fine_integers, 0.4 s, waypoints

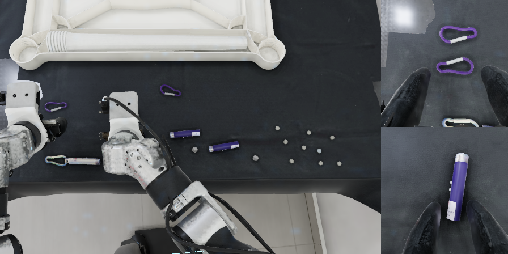R 340 76 12, 45 -1 -89, -2 -100 0, 25. L 368 239 41, 48 -2 -88, -3 -100 0, 54. Camera 149 -8 719, 26 -5 -96, -11 -99 3
34013,7581,1221,30487,-237,7338,2502,36775,23923,4066,30341,-433,7768,5357

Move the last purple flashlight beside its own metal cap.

34341,7333,1018,30419,-344,7385,2612,36767,23896,4045,30338,-439,7763,5312
